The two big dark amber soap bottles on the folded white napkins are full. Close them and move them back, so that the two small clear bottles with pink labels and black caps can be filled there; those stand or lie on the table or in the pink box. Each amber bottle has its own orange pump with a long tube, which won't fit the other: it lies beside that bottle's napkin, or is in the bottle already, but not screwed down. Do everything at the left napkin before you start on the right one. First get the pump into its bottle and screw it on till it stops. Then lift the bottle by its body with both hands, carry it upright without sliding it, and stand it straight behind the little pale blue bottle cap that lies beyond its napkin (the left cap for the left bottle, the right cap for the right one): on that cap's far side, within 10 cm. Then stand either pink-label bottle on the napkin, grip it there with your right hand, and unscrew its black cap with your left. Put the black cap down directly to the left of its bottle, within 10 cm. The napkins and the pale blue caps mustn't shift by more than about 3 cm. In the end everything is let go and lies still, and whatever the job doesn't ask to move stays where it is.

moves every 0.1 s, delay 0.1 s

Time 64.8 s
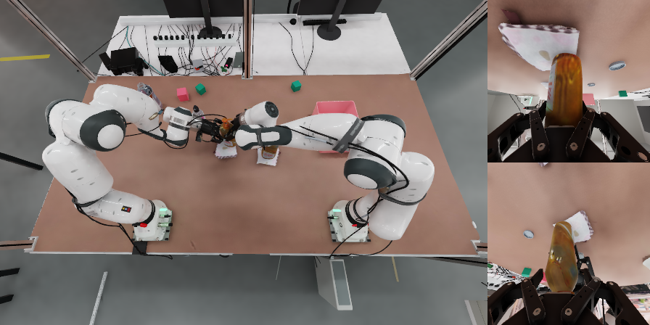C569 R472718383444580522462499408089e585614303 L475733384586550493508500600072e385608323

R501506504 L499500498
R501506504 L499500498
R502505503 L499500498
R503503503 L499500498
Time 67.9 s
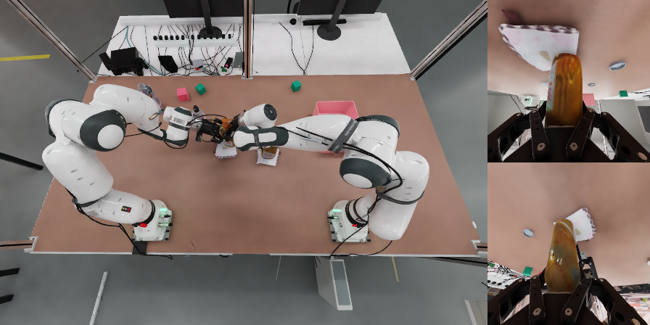C569 R471719384443578524461500408070e583615303 L475733384586550493508500600072e385608322

R508467502 L502466503500500499490
R510459508500501499490 L504457508
R512452512 L505451513502501499490
R514448517501502500490 L508446517
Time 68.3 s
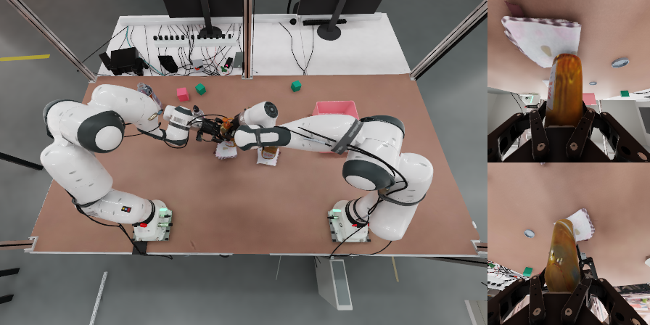C569 R472715384444579523461499408070e585613302 L477729383586551491509502600072e385606320

R517447519502503501490 L510445520502502499490
R518449522501503500490 L511448523502503498490
R518453524501504500490 L511451525502503498490
R516458529501504500490 L510457530502504498490
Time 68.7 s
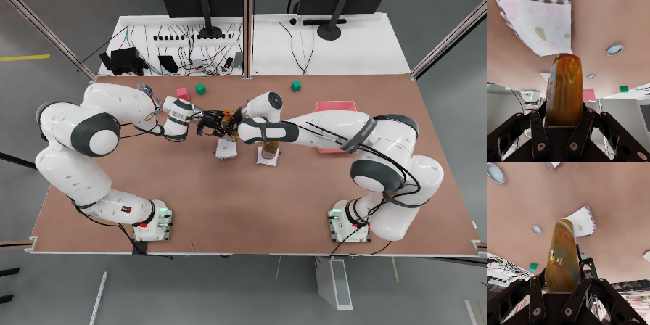C569 R476705389444579524459499409070e589610300 L480719388585551490511502599072e384605318

R514463534502505500490 L508461534502504498490
R512469541502505500490 L506468542502505498490
R510475548501506499490 L504474548502505497490
R509481554501506499490 L503480554502506497490
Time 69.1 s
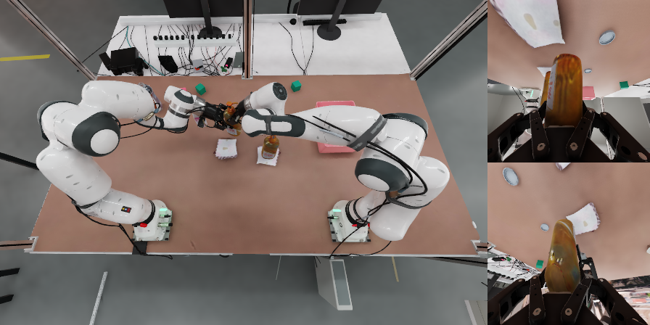C569 R479698396444579527455499411070e590609300 L483712394584552486515502599072e385606320

R506486559501507499490 L501484559502506497490
R504489561502507499490 L499488562502506497490
R502490561502507499490 L497489562502506497490
R502490560502507499490 L496489561502506497490
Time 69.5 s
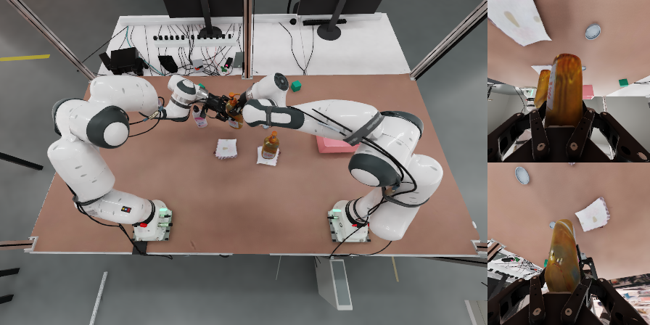C569 R482698408446579530450498413070e589612304 L485712406584551481520502598072e386613328

R501488558502506499490 L496487559502506497490
R501487555502506499490 L496486557502505497490
R500487553502506499490 L495486554502505497490
R500489550502506499490 L495487552502505497490
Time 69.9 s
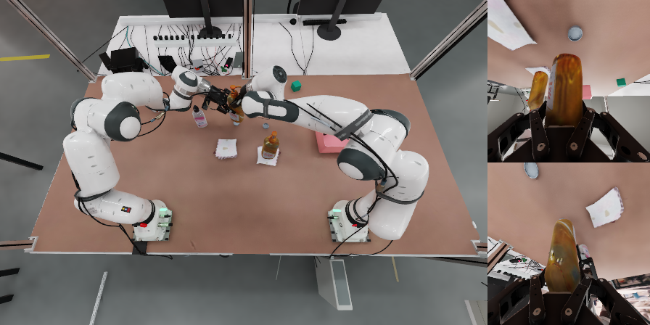C569 R483699420448579532446498416070e585617309 L487713418583551477525503597072e388622337

R499490548502506499490 L494489550502505497490
R498495546502505499490 L493494548502504497490
R497499544502505499490 L492498546502504497490
R496505540502504499490 L491504542502503498490
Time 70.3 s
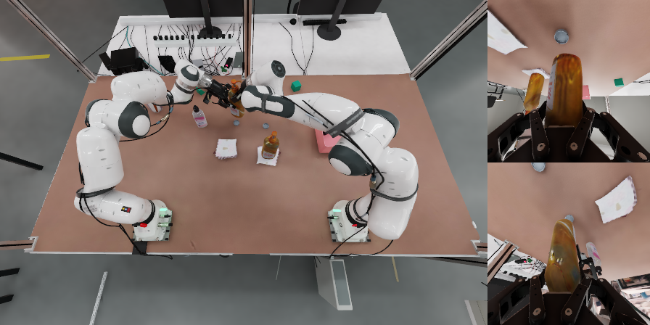C569 R483701429449579534443498418070e583623314 L487715427582551474529503596072e389632344

R495509537502504499490 L490508539503503498490
R494512534502504499490 L489511536502503498490
R493513532502504499490 L488512534502503498490
R493512530502503500490 L488512532502502498490
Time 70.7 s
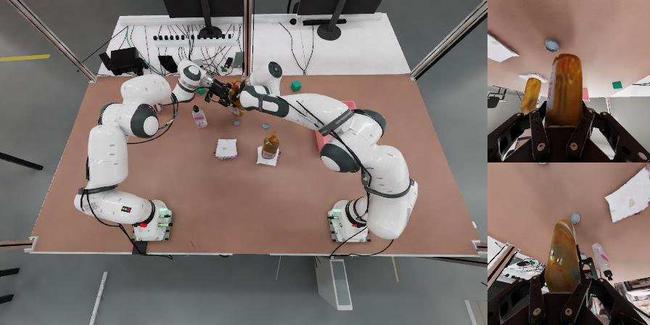C569 R483709435451580535440499420070e580630319 L487723433581550471532503595072e390644349

R493512529502503500490 L488511531503502498490
R494509525502503501490 L488508528503501499490
R494507522503502501490 L488506524503501499490
R495505518503502501490e492520506 L489504521503501499490
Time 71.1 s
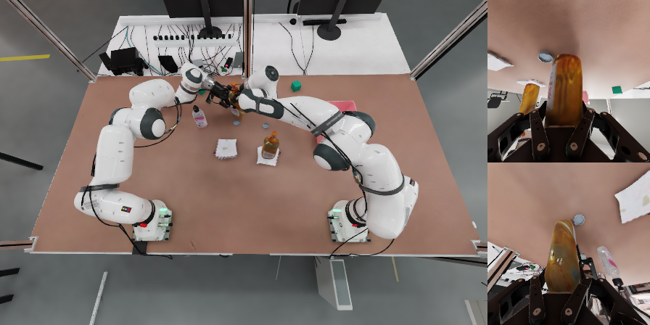C569 R482718439452580536439499420070e578637322 L486732437581550470533503594072e391654353

R495502516503502501490e493517504 L489501518
R496497515503502501490 L490496517503500499490
R496495514503501501490 L491494517503500499490
R497494514503501501490 L491493517503500499490
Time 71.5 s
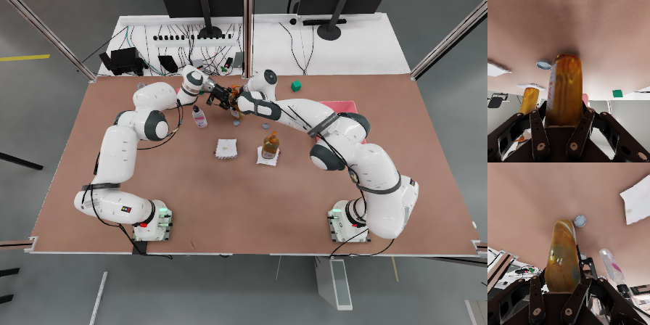C569 R482721440452580535439499421070e577639323 L486735437581550469534503594072e391658354

R497497513503501501490 L491496516503500499490
R497499513503501501490 L491499516503500499490
R497502513503501501490 L491501516504500499490
R497503512503501500490 L491502515504500499490
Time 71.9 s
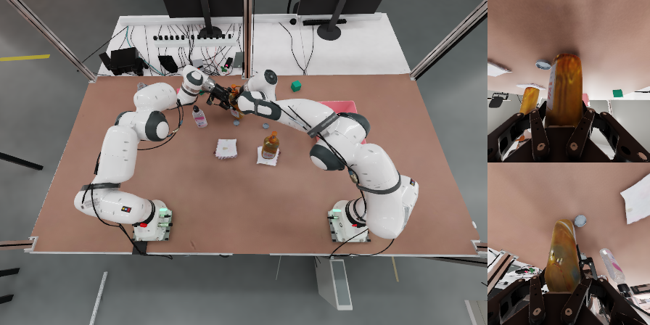C569 R482721440452580536439498421070e577639323 L486735438581549469534503594072e391659354

R497504512503501500490 L491504515504499499490
R497504512503501500490 L491504515504499500490
R497504512503501500490 L491504515504499500490
R497504512503501500490 L491504515504499500490
R497504512503501500490 L491504515504499500490
R497504512503501500520 L491504515504499500517
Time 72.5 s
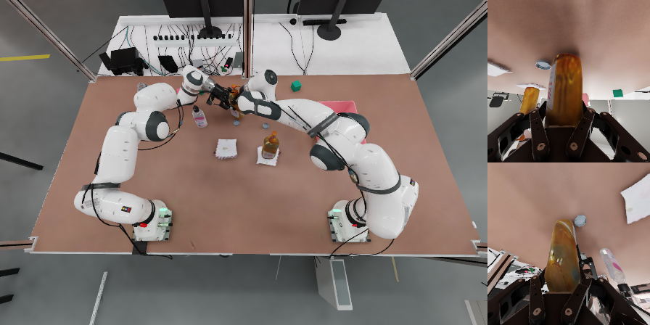C569 R482721440452580536439498421070e577640323 L486735438581549469534503594072e391660354

R497504512503501500520 L491504515504499500517
R497504512503501500520 L491504515504499500517
R496504511503500500514 L491503515504499499514
R492499507 L495496512504500498500
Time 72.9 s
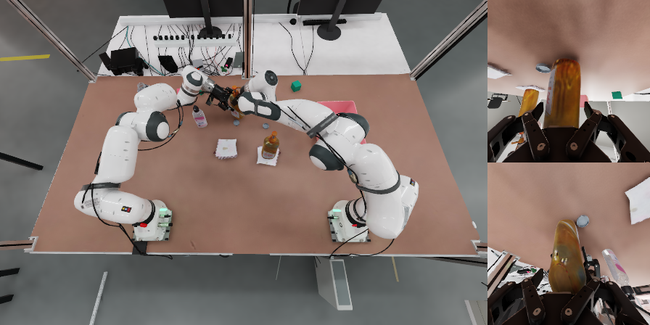C569 R484724442453580537438500422089e576641324 L484738439581550470533504594088e391661354

R491495504 L500491508504501498500
R493493502 L503489503503502498500
R496493501 L505491499502502499500
R498495499 L505495497
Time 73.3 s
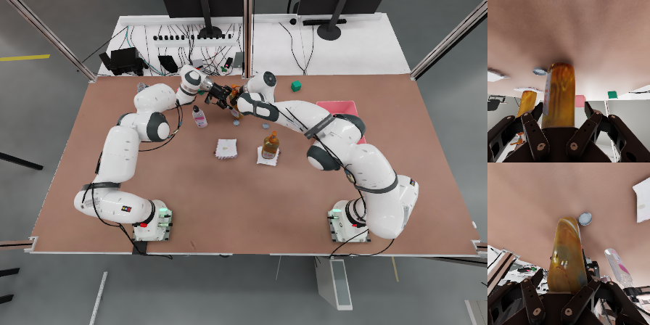C569 R482723444452579539438501422089e576643324 L483737442582550472533500595088e390663355

R499497497 L504498497
R500499496 L503499497
R500500496 L501500498
R500500496
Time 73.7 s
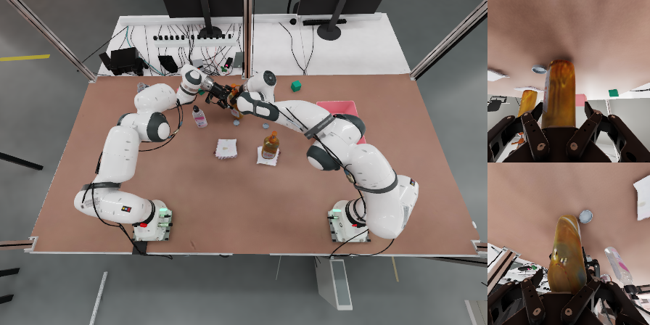C569 R481722444452578539438501421089e576644324 L484736442582550471534500594089e391663355

R501500496
R501500497
R501500497
R501500497
R501499497
R501499498
R501499498
R501499498
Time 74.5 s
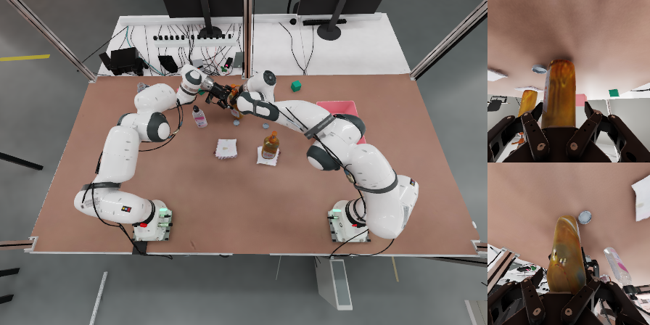C569 R481723443452579538439500421089e576643324 L484736441581550471534500594089e391663354

R501499498
R501499498
hold
hold
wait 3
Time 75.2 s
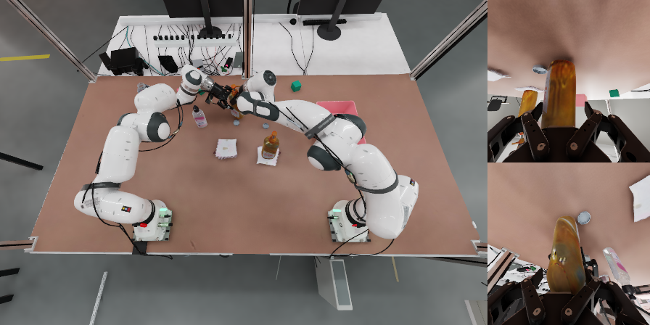C569 R481722443452579538439500421089e576643324 L484736441581550471534500594089e391663354

hold
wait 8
R500499500 L498497499
R500498498 L496497498
R504490493 L489492498
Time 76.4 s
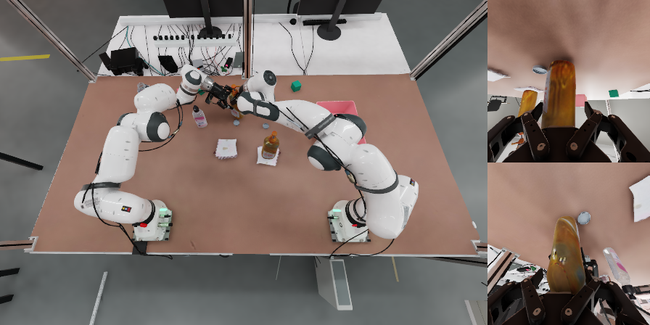C569 R481722443452579538438500421089e576642324 L483736442581550471533500594089e390662354

R508483488 L482488498
R514473481500499501500 L472483501500502500500
R519467475500498501500 L464478503500503501500
R518473477 L470483500500504501500
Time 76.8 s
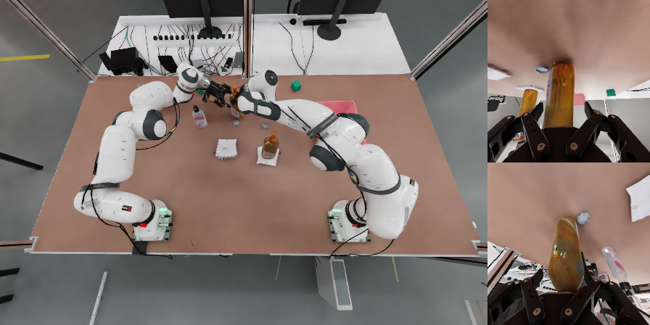C569 R483717441451578539439501421089e578637321 L477732444582550472532500595089e387658355

R517479469500494502500 L469486496502508505500
R516486463501490503500 L470489491503511509500
R512495456502484505500 L469490487505516514500
R511499453503481506500 L468488486507519517500
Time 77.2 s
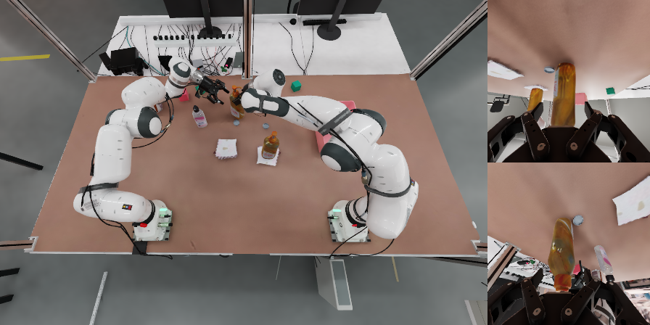C569 R486712431445575536446501416089e583626319 L467727443578555468538500592089e384655354

R509500455503478508500 L468488486509520519500
R508499459503477509500 L470490487511521520500
R506499466503477510500 L473492487512521520500
R504499471503477510500 L475494487512522519500
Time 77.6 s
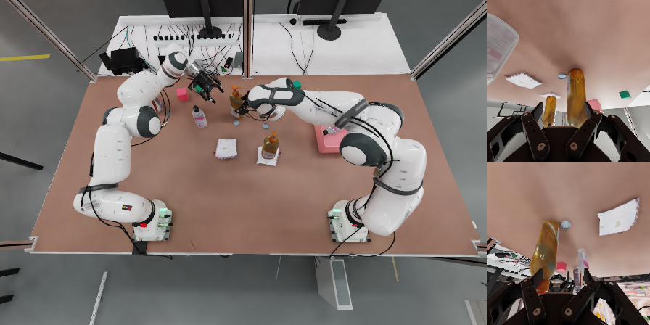C569 R487713418431569524467501405089e593619320 L458721440561569461555499584089e385652353

R500500474501477511483 L477495489512523518500
R496501476500476511483 L477496490512524516500
R493504477500476511484 L480497493512524515500
R490507478499477512500 L482498494512525514500
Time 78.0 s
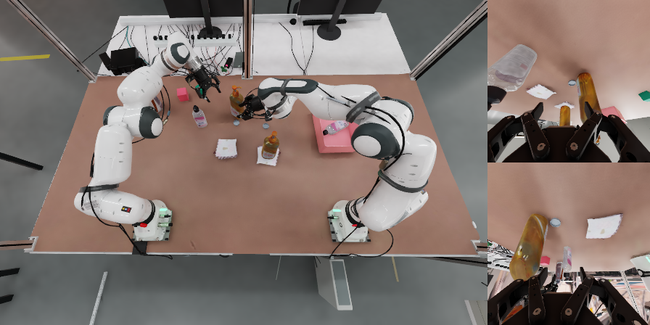C569 R486714409421561506493501400072e600618324 L452718437542581460571498570089e389650352

R486513476498477512500 L485499496512525513500
R483518475497477512500 L487499497512526512500
R480522474497478512500 L490500498511526510500
R478523475497479512500 L492499499510526509500
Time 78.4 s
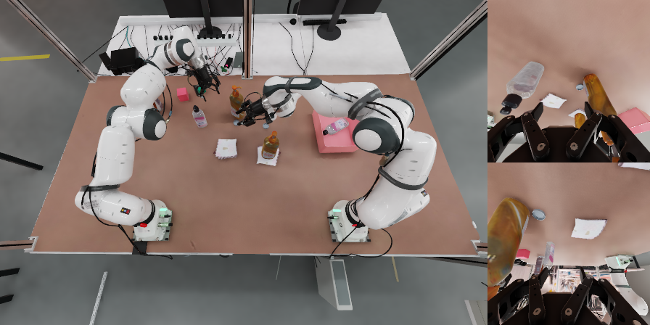C569 R483718397416553485517501402072e602621329 L449717436526589462586497551089e393649351

R482519485497484509500 L493500500508520508500
R483520484497484507500 L493501500508519507500e513502496
R483521482497484507500 L493503500508519507500
R484519482497484507500 L492502500507518507500e511490492
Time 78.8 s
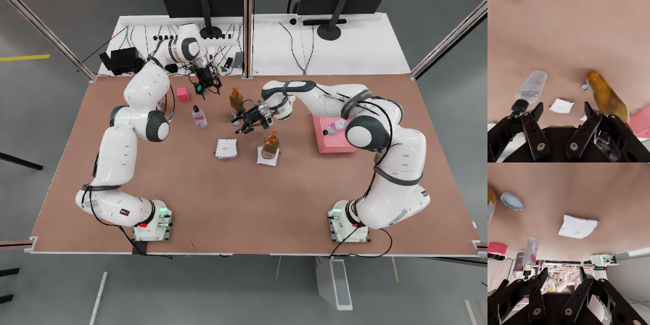C569 R478724388416546470534501406072e600628334 L448716436516592465594496533088e396648349

R486520484497486506500 L491499497508520507500
R487520486497487505500 L489497495509523506500
R491515494497491503500 L486495492510526505500
R493510501498495502500 L483493487510527505500
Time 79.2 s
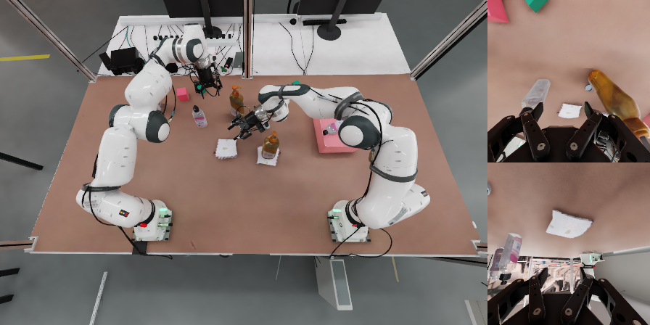C569 R474729380419540458546501411072e599634337 L447716437508596472599496513088e397642346

R496506507499497501500 L479491483509527505466
R498504508 L477489480509528505466
R499503508 L474489477509528504467
R500504507 L473489476509528503482
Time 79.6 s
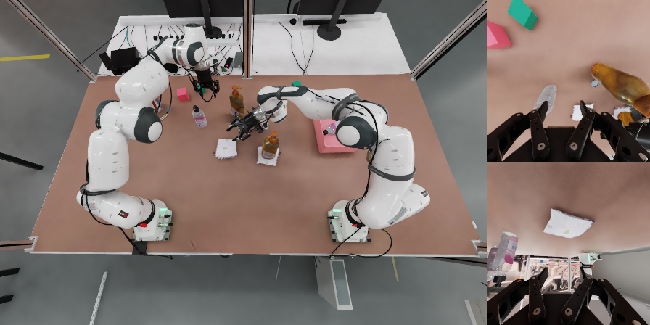C569 R473729380419539457547502412072e598636338 L442713434501598480599496485058e396629339

R500504507 L472489475509528502500
R500504505 L471488475508528501500
R500502504 L472487475508528501500
R501500502 L474488477508526500500
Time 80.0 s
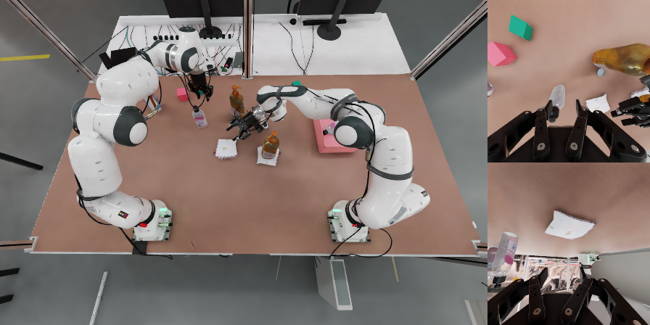C569 R473730382419539456549501413072e598638339 L435710428498599489591497459055e392615329

L480490482506520500500
R501497499 L483491486505517500500
R500497498 L486492490505516501500
R500498498 L489493494505515501500
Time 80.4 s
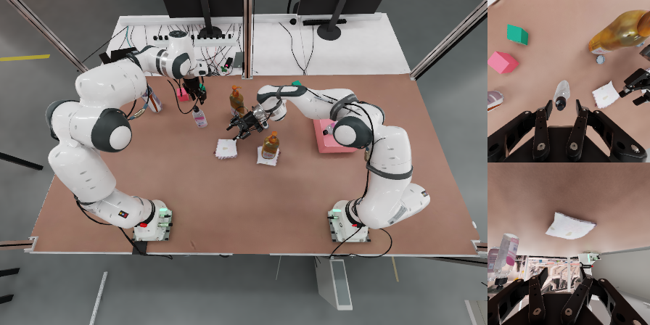C569 R473730382419539456548500412072e598639339 L429708423499600494582497443055e387607320

R501498498 L491493495505513501500
R501499499 L493493497504511501500
R502499499 L493493498504510501500
R502499499 L493492499504510500500
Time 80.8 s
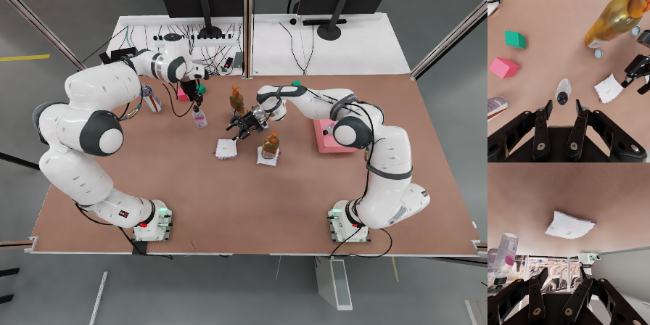C569 R473730382419539455548500412072e598639339 L427707420500600496576498435055e385604316

R502499499 L493492500504510500500
R502499499 L495492501503508501500
R502499499 L498493502502506501500
R502500499 L500494504502504502500
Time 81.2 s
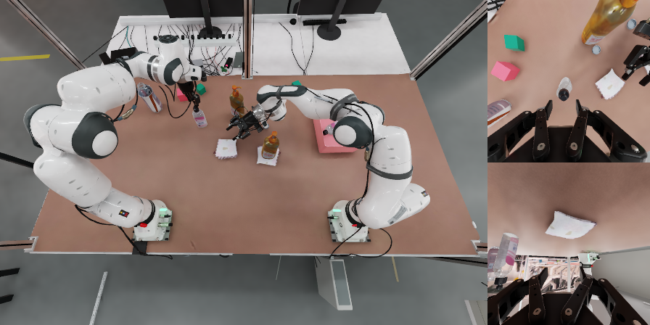C569 R473730382419539456548500412072e598639339 L425706419501600498571498430055e383602314

R502500498 L502495505502503502500
R502501498 L502495506502502502500
R501501498 L501495507502502502500
L501495506
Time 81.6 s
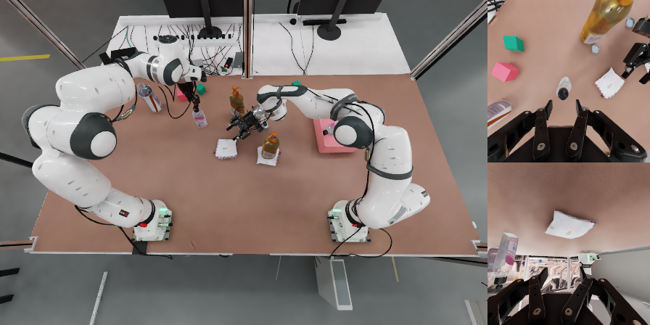C569 R473730382419539455549500413072e598639339 L425706419501600499570499429055e383602313

L500496506
L500497505
L500498504
L500500502
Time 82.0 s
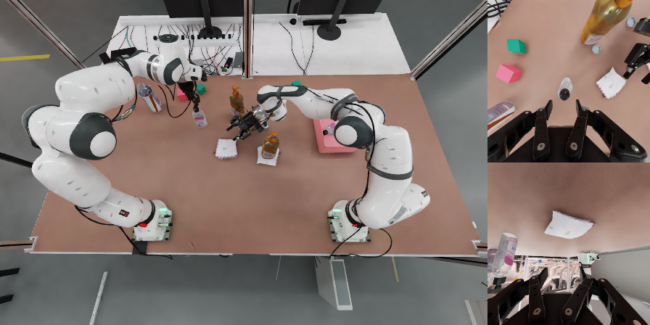C569 R473730381419539455549500413072e598638339 L425705420500600500569500428055e383602313

hold
L501502500
L501502500
L501502500
L500502500
L501502501
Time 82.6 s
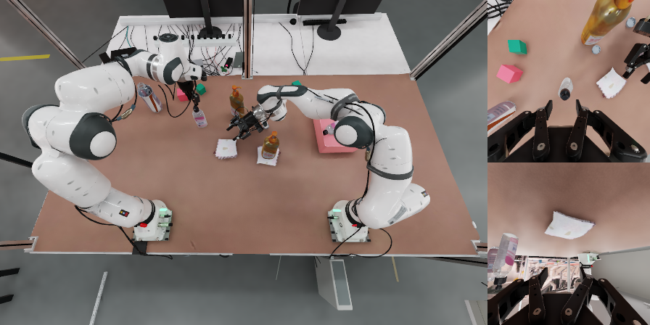C569 R473730382419539456548500412072e598638339 L425705420500600500569500428055e383602313

L501502501
L501502502
L501502502
hold
hold
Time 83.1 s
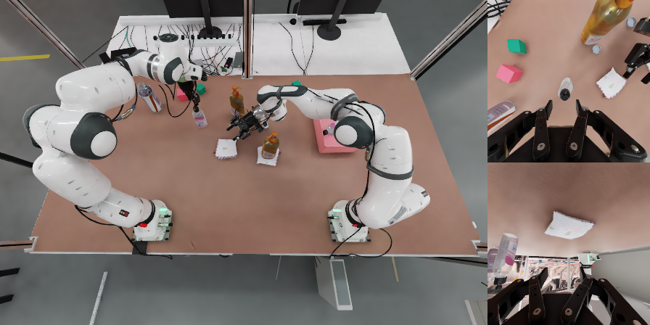C569 R473730382419539456548500412072e598638339 L425705420499600500569500428055e383602314

hold
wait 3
L499505499
L499512498
L498522498
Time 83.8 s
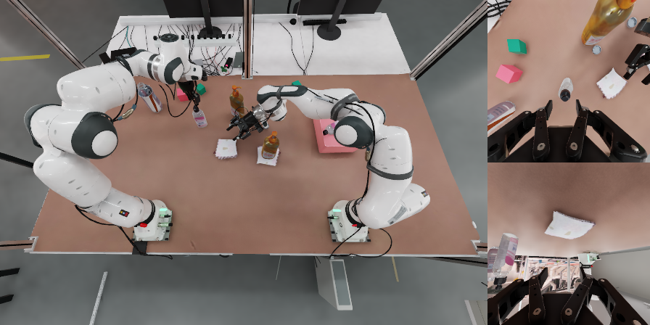C569 R473730381419539456548500412072e598638339 L425706420499600499570500428055e384603314

L498529498
L498530499
L498528499
L498522500
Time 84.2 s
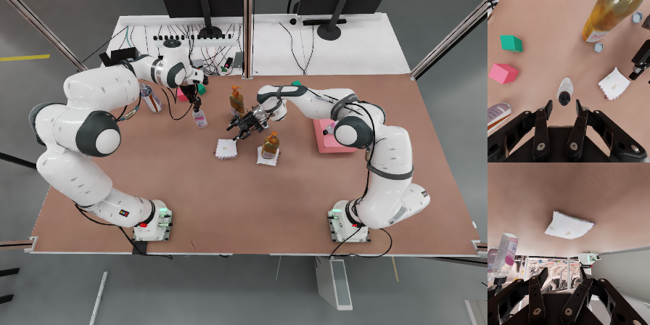C569 R473730381419539456548500412072e598638339 L425714420499600498570499428055e384604316

L498517500
L498514499
L498510499
L498509499
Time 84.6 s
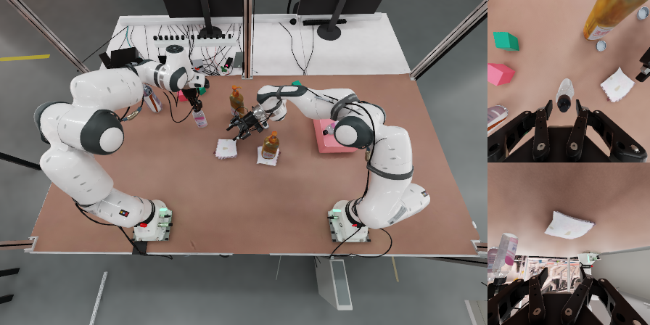C569 R473730381419539456548500412072e598638339 L425718420499600498570499428055e385605318

L498510499
L498511499
L498510499
L498509499
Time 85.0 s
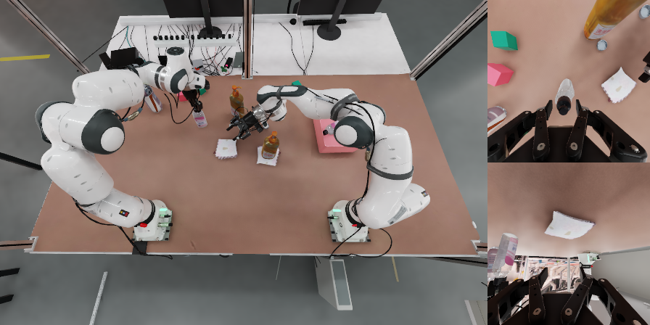C569 R473730381419539456548500412072e598638339 L425720420499600498570499428055e385606319

L498506499
L498504499
L498503499
L498503499
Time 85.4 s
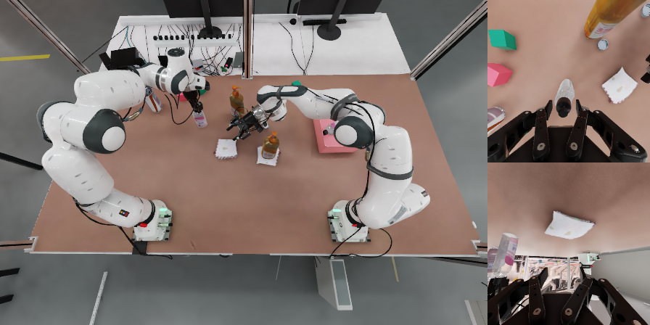C569 R473730381419539456548500412072e598638339 L425721420499600498570500428055e386606319

L497502499501500499460
L497501498501500499460
L498499498501500500460
L499497498500500500460
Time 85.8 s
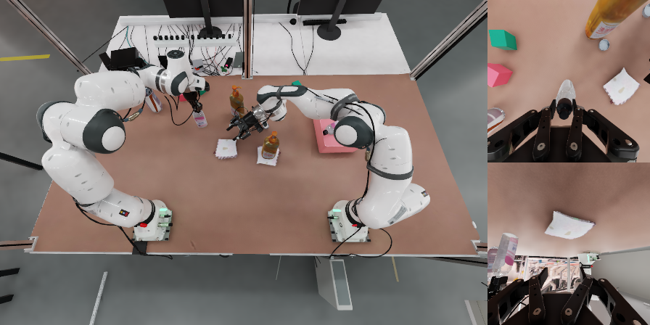C569 R473730381419539456548500412072e598638339 L425722421500600500570500429032e385606319

L499497497500501500468
L499497497500501500468
L499497497500501500468
L500497498
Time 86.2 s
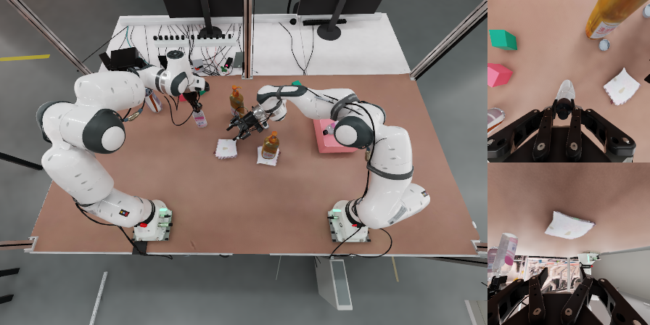C569 R473730381419539456548500412072e598638339 L424722420500600500570500429032e385606319

L500497499
L500498500
hold
hold
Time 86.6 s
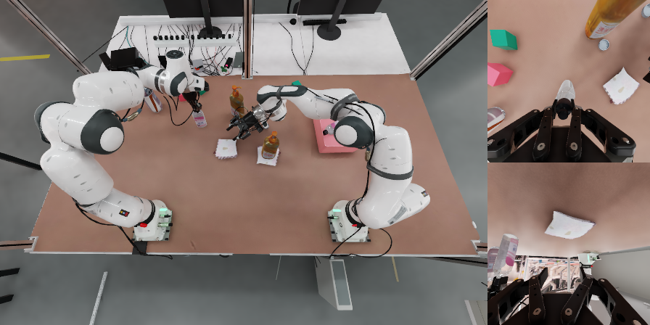C569 R473730381419539456548500412072e598638339 L424722420500600500570500429032e385605318

hold
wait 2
L501493500
L501486500
L504476495500499500490
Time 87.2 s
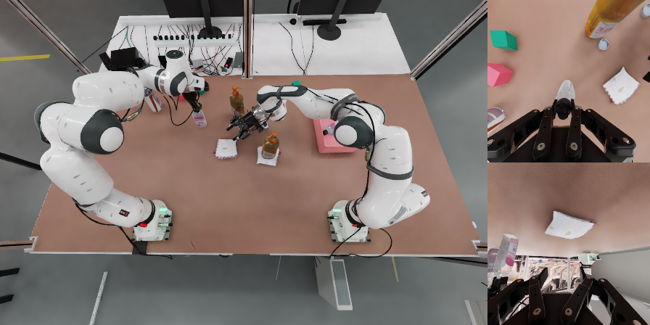C569 R473730381419539456548500412072e598638339 L424721420500600500569500428032e385605317

L508468490
L517469480499496500490
L525474471499494500490
L521485475499494500490
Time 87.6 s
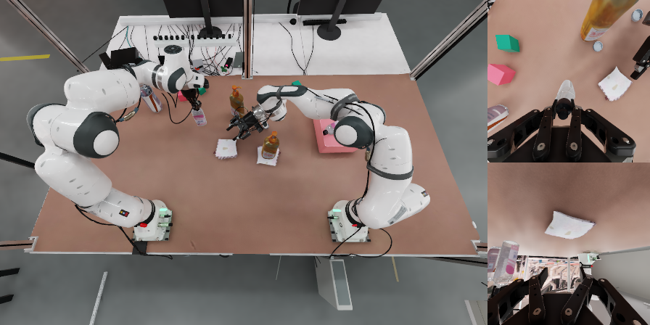C569 R473730381419539456548500412072e598638339 L428712416500600500570500428032e384602313

L524494470499493500490
L524499467499491500490
L524500467500491500490
L528499464500490500490
